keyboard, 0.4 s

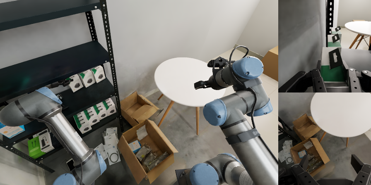R 347 552 515, -2 86 52, 100 0 5, 88. L -604 839 893, 66 31 68, 72 1 -70, 43. Camera 1759, -1 75 66, 100 1 0

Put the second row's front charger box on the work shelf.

L> d3 f6 w9 k1 x40
